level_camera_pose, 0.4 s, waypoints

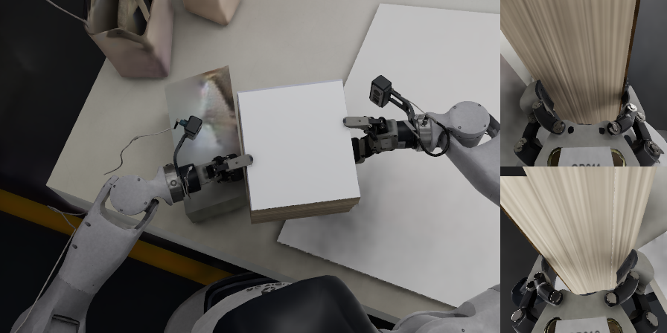R 185 1002 313, -99 14 -2, 14 97 -19, 126. L 0 998 264, 94 9 32, 14 -98 -15, 126. Camera 1247, 0 97 25, 100 0 0
R546750328401514498514597481126 L500750316594509532514402485126

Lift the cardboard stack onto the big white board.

R549747323401510493512598483126 L509744311596503529509402481126
